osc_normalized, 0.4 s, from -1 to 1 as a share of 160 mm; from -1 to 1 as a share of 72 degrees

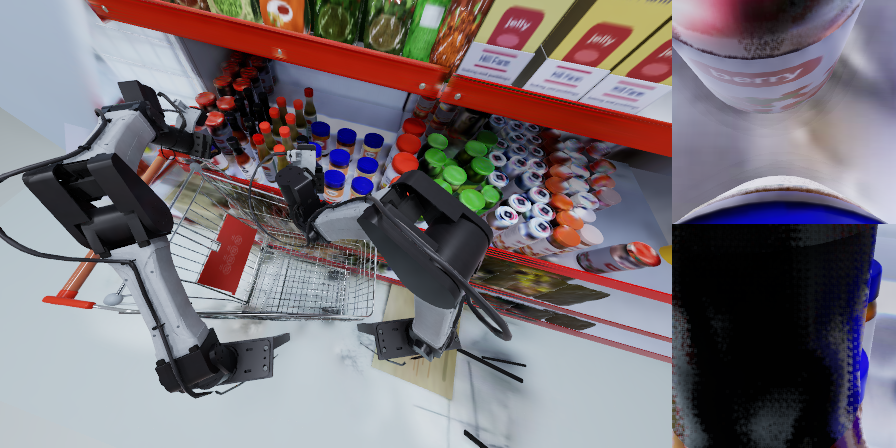R 465 14 134, 98 -9 -17, -9 -100 0, 47. L 608 334 74, 57 -20 -80, -34 -94 -1, 66. Camera 57 1 555, 44 -10 -89, -12 -99 6

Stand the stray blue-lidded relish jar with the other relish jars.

[0.000, -0.002, 0.003, 0.000, 0.000, 0.000, 0.95, 0.000, 0.000, 0.000, 0.000, 0.000, 0.000, 0.48]
